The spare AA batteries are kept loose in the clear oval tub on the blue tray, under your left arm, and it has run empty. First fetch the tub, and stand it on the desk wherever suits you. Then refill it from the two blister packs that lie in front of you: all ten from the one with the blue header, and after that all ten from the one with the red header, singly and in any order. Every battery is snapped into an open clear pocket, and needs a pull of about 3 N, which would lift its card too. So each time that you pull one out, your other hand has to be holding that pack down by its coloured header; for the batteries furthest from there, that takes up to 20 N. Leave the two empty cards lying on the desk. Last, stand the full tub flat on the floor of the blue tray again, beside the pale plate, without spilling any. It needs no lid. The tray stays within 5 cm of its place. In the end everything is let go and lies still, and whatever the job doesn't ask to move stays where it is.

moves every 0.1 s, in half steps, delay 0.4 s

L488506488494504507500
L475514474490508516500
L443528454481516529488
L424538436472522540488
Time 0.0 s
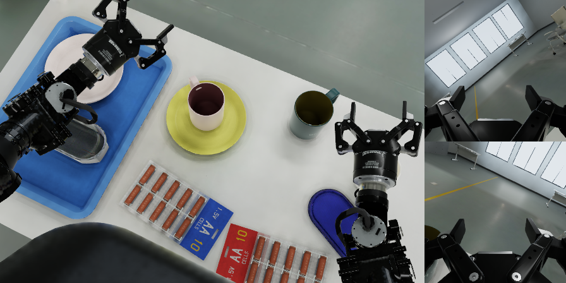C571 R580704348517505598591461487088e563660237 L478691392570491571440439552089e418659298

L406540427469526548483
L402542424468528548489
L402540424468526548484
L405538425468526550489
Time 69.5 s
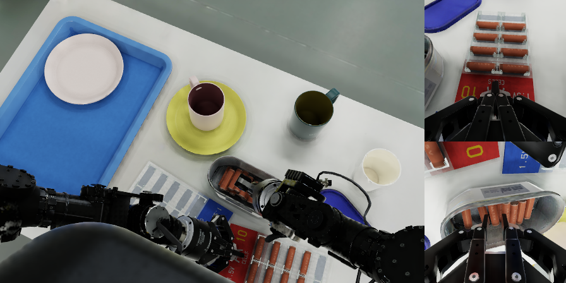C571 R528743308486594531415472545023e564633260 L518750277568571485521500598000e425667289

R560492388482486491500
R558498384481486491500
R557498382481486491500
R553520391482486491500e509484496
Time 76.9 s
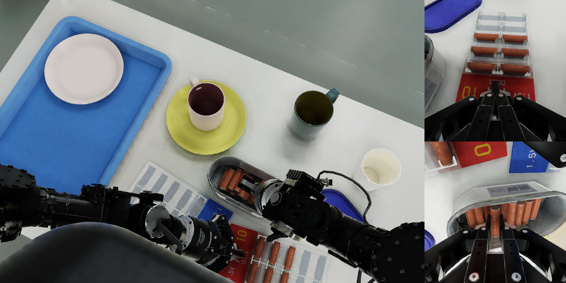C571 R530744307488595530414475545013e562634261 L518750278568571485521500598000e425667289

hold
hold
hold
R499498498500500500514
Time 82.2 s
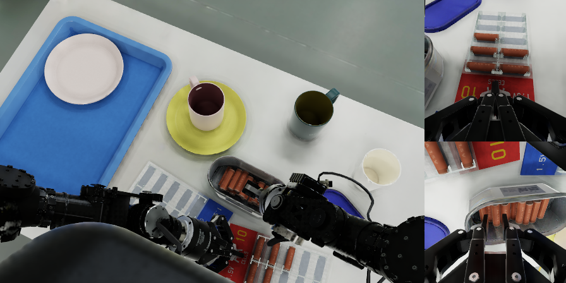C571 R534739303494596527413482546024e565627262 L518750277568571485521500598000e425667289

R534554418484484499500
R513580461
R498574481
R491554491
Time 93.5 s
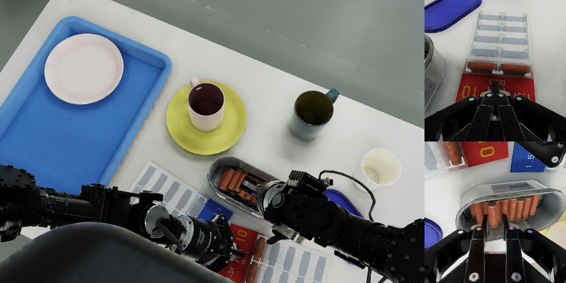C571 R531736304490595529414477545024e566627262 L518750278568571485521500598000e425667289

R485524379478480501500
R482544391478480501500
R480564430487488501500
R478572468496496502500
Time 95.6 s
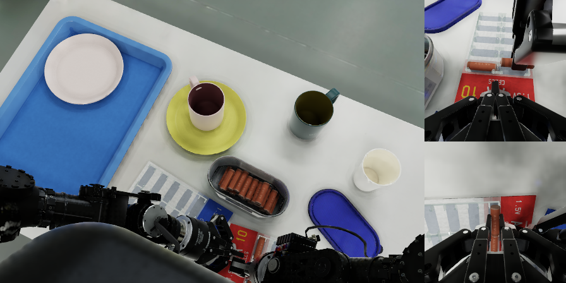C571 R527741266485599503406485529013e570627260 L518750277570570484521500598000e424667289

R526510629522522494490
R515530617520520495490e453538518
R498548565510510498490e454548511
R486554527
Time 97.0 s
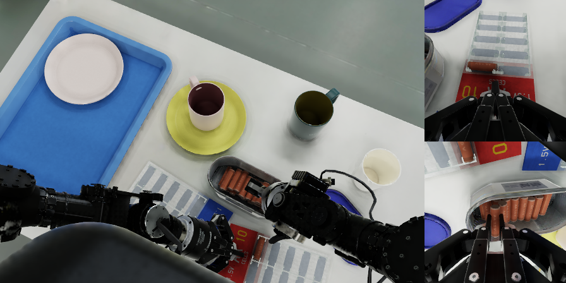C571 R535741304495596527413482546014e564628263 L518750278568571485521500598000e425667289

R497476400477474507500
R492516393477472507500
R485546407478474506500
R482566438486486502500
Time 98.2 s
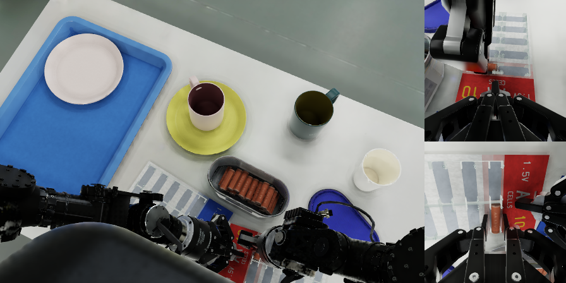C571 R530749279486599508406484530024e566632260 L518750278568571485521500598000e425667289

hold
hold
R504500498499500498476 L494506501
R504500498499500498476 L490510502
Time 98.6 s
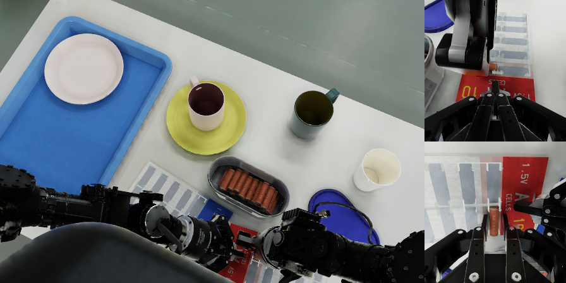C571 R530750279486599508406484529024e566633260 L518750278568571485521500598000e425667289

R503492501500500500487 L487510501
R504484503500500500488 L487510501
R511444510500500500488 L489510501
R516408515500500500488e542428500 L489510501
R515408570514514502490e535436499 L496504500
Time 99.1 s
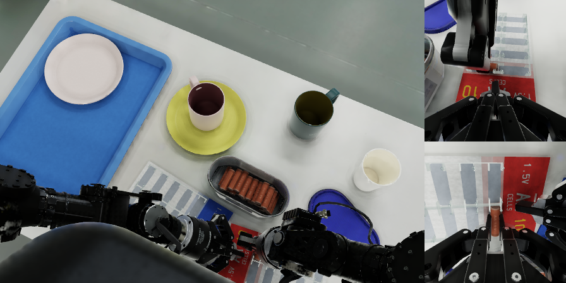C571 R530750279486599507406485530013e567632260 L518750278569570485522500598000e425667289

R511428617527528505490 L499498498
R499470638531532505490
R490506639531532505490
R479540583517518503490
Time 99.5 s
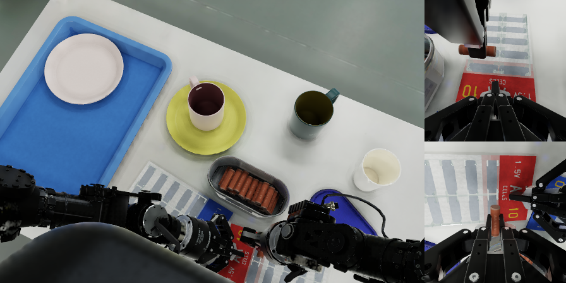C571 R531738281485599508406484531013e571625260 L518750278569570485522500598000e424667289

R475556532
R482538504
R488514499
R495502498
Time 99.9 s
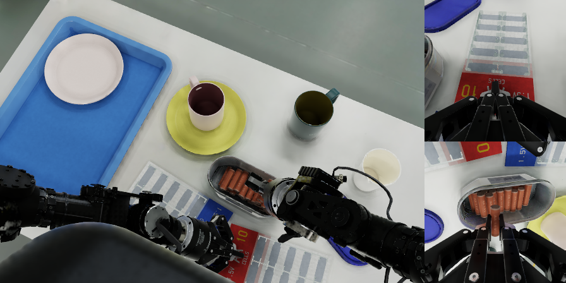C571 R531735309487594532416472547013e569626261 L518750277568571485522500598000e424667289

hold
hold
hold
hold
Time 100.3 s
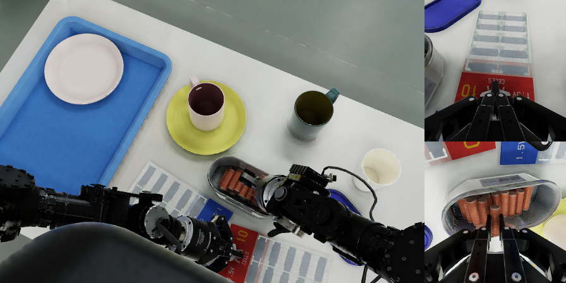C571 R529740310487594532416472547013e564632261 L518750277568571485522500598000e424667289

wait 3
R500496500500500500514
R500494500500500500512
R512470492500500500510
R525448484
R558444455496498497500 L498480505
R583452428491496495500 L495460509
R602460412488496493500 L492428530
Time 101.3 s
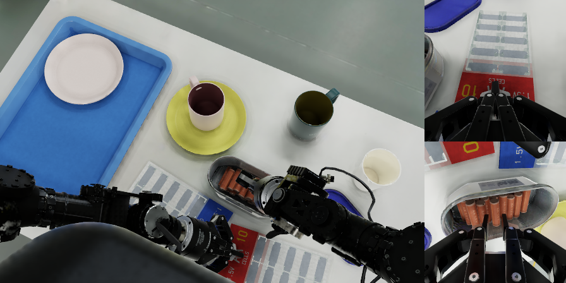C571 R528739308486594531415472546023e566630261 L518750277568571485521500598000e424667289

R604462411489498494500 L489408547
R602462408489498494500 L497432568509514518514
R601462408490498494500 L502468574516528539510
R595464415491498495500 L522484585521532541515
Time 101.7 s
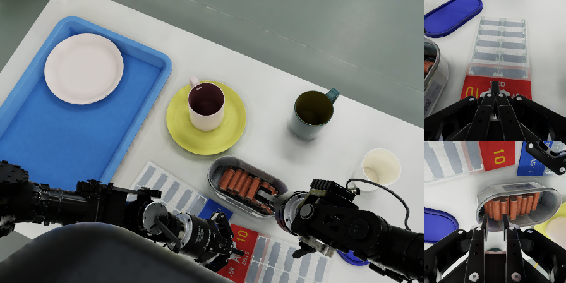C571 R538730296486596526413476544024e577619257 L518744278568571485521501598000e423665292

R589468421491498495500 L531494585520532537508
R566476447494500496500 L526500565515524528509e609430539
R542482467496502497500 L524496546512516516505e584442523
R521488488 L516494524508510507500
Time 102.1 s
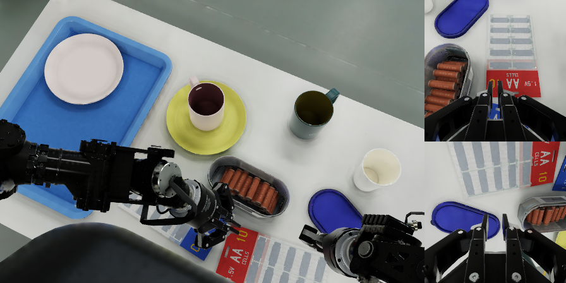C571 R558723276490598516411483542024e589608246 L515734291552584481533501594011e427655303

R508494498 L510496511
R502496504 L502500499
hold
R502498504
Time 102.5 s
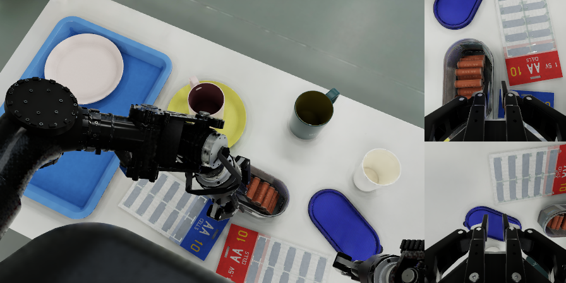C571 R569720265492599512410488541024e595601238 L519734302533593483546500589021e445644310

R504498503
hold
hold
hold
hold
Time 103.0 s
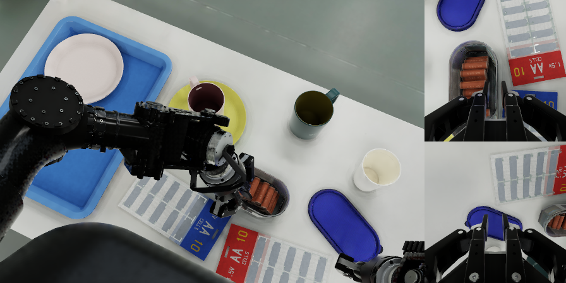C571 R569719265492599512410488542024e595601237 L519734302532593483547500588021e447643311

L500522500
L500540500
L497550495
L499548494497498499500
L499532494497498499479e518502491
L497516493498500501479e513490500
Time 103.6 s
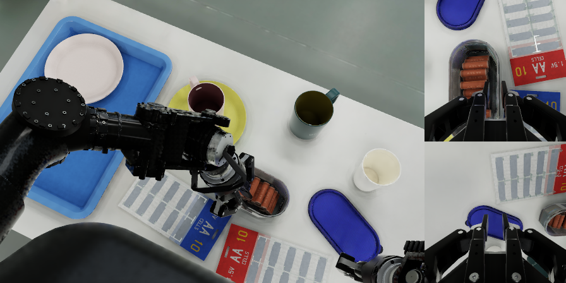C571 R569719265492599512410488542024e595601237 L520736303532593484547499588021e448644310

L504498503502500499490
L505496502
L504498500
L504498503
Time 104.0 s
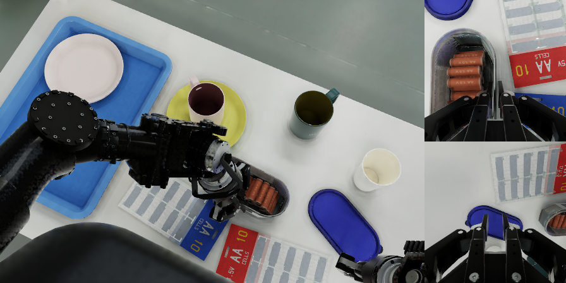C571 R569719265492599512410488542024e595601237 L519744302532593482547501588007e451647307

L503498501
L503498501
hold
hold
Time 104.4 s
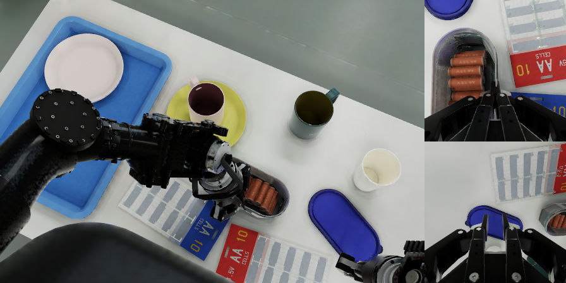C571 R569719265492599512410488542024e595601237 L519744302532593483547500589003e451646308

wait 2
L501474502
L500448500
L504438503
L501442506
L500464504e500464518
L500488504e506478508
L500498504
hold
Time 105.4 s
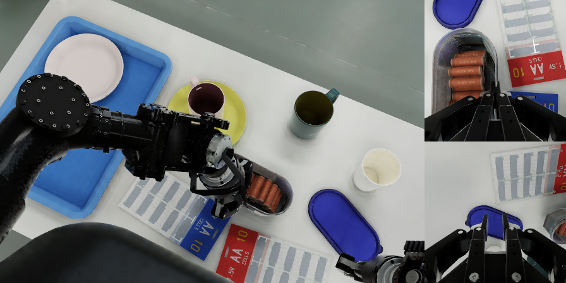C571 R569719265492599512410488542024e595601237 L519735302533593483546500589003e449641311

hold
hold
L480500505
L460498510
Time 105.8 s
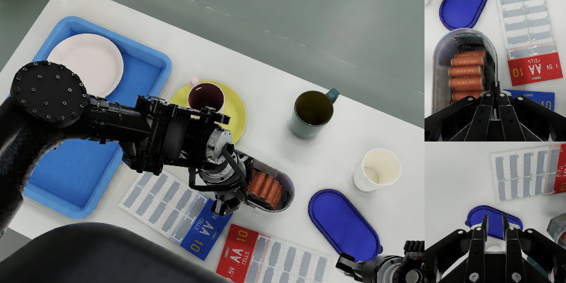C571 R569719265492599512410488542024e595601237 L520732302533593483546500589002e448637313

L423498525
L395496532e422462526
L367496542e405452523
L363488551
L356490555503494501499
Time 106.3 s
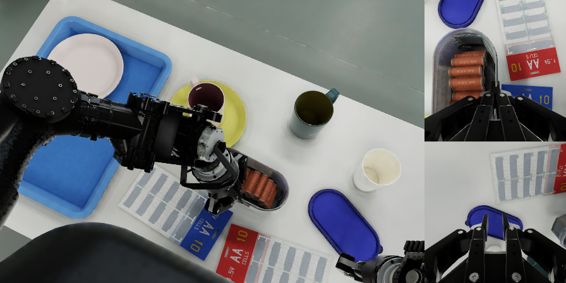C571 R569719265492599512410488542024e595601237 L515731303533593483547500588002e444636315

L351494550501494502499
L351498546
L350498544
L350500544499494503499
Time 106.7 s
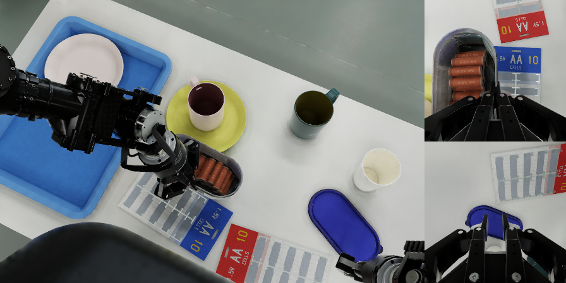C571 R569719265492599512410488542024e595601237 L487729312533593483547499588002e423627317

L349502547501494502499
L349504545502494504499
L349506540500494504499e466484480
L362524536e487506491
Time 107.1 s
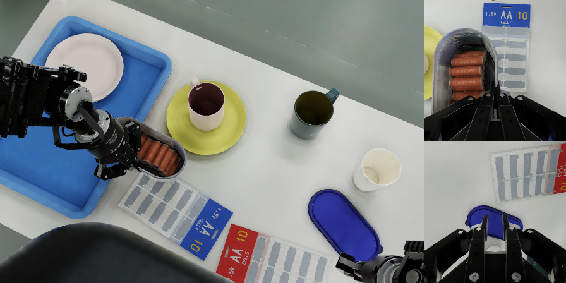C571 R569719265492599512410488542024e595601237 L462729319534593483547499588002e407620314

L381538538
L433556516
L468570493
L499556487
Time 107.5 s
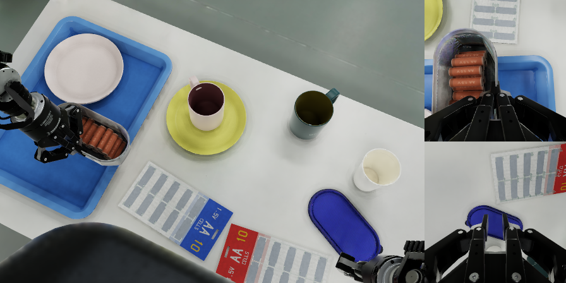C571 R569719265492599512410488542024e595601237 L433730328533593484545500589002e398618310

L498542492
L500522496
L499508494e511504506
L498502496e507498506
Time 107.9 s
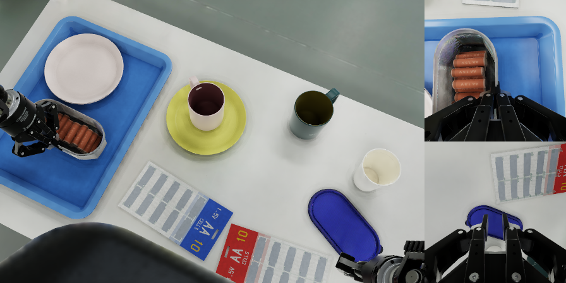C571 R569719265492599512410488542024e595601237 L421740332533593485544499590002e400626310

hold
hold
hold
L496500497
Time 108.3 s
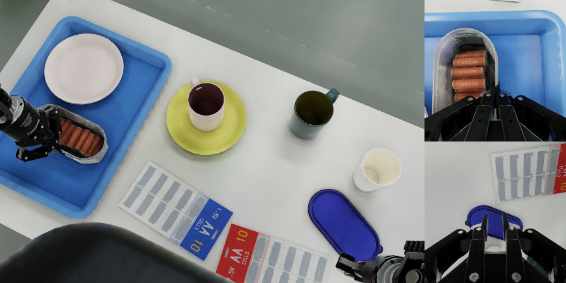C571 R569719265492599512410488542024e595601237 L421743332533593484544500590002e403630310

L496500497
hold
hold
hold
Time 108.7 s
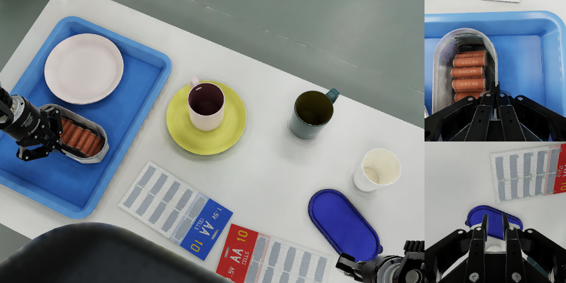C571 R569719265492599512410488542024e595601237 L421743332533593484544500590002e403630310

L500500500500500500519
L500500500500500500519
L500500500500500500514
hold
hold
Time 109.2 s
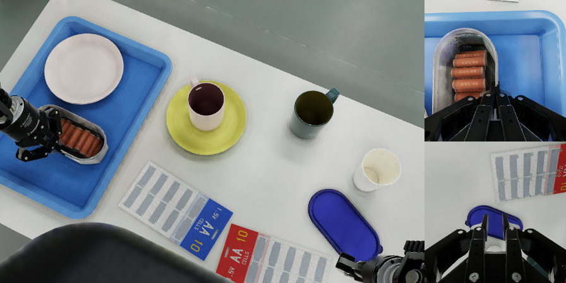C571 R569719265492599512410488542024e595601237 L421743332533593484544500590004e403630310

hold
hold
L498480501
L495460503
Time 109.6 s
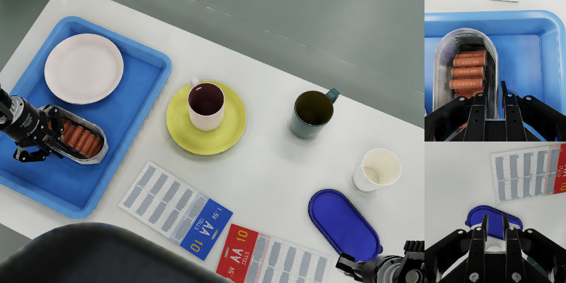C571 R569719265492599512410488542024e595601237 L421743332533593484544500590020e403629310

L481428502
L471404496
L463402487
L458412478
L464438479e468440471
L474458488e485458483
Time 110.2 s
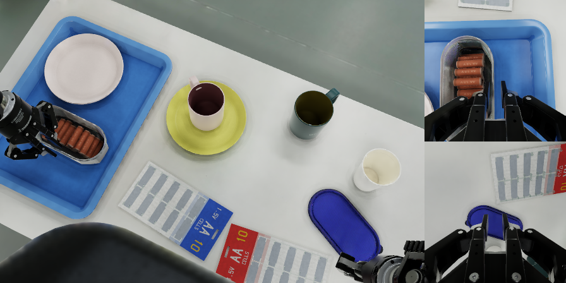C571 R569719265492599512410488542024e595601237 L419734330533593483545501589020e398621309

L497476504
L503492507
hold
hold
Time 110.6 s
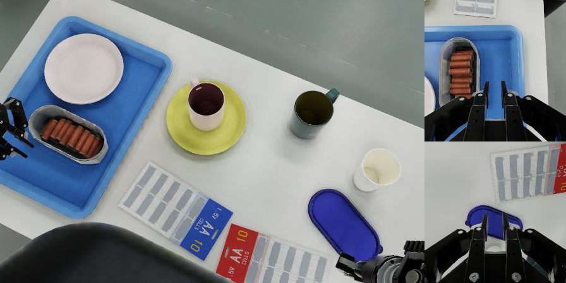C571 R569719265492599512410488542024e595601237 L411719325532593483544501590020e390607304

hold
hold
hold
hold
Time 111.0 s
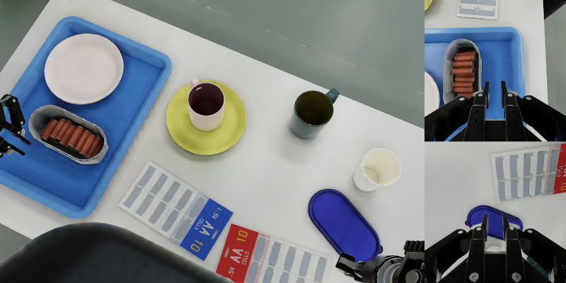C571 R569719265492599512410488542024e595601237 L411717325533593484544500590020e389605303

hold
hold
hold
hold
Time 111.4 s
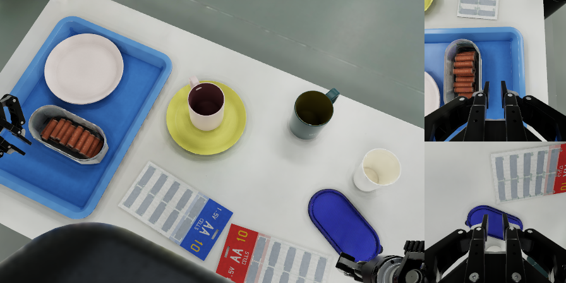C571 R569719265492599512410488542024e595601237 L411717325533593484544500590020e389605303

hold
hold
hold
hold
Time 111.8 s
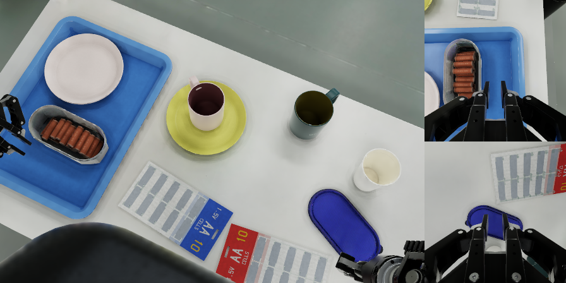C571 R569719265492599512410488542024e595601237 L411717325533593484544500590020e390605303

done
